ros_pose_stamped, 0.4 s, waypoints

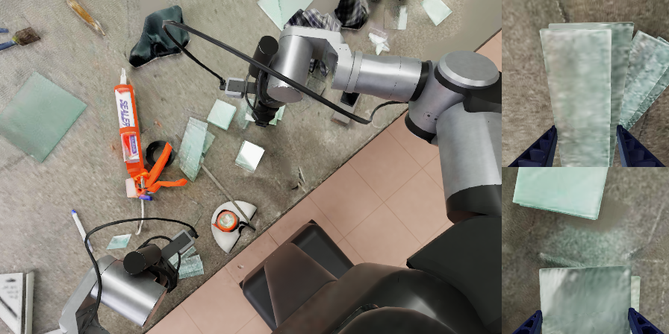R 426 -253 63, 20 17 -97, 63 -78 -1, 64. L 272 197 56, 0 1 -100, -100 -2 0, 47. Camera 234 -62 822, 11 -9 -99, -65 -76 0
right_pose: {position: {x: 0.4259, y: -0.2533, z: 0.0633}, orientation: {x: -0.935, y: -0.331, z: -0.121, w: 0.046}}
right_gripper: {position: 0.0635}
left_pose: {position: {x: 0.2720, y: 0.1968, z: 0.0564}, orientation: {x: -0.714, y: 0.700, z: 0.002, w: 0.003}}
left_gripper: {position: 0.0466}

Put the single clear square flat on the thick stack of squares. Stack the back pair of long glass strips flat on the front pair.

right_pose: {position: {x: 0.4604, y: -0.2169, z: 0.0639}, orientation: {x: -0.949, y: -0.287, z: -0.126, w: 0.039}}
right_gripper: {position: 0.0224}
left_pose: {position: {x: 0.2555, y: 0.2046, z: 0.0529}, orientation: {x: -0.656, y: 0.755, z: 0.002, w: 0.000}}
left_gripper: {position: 0.0007}
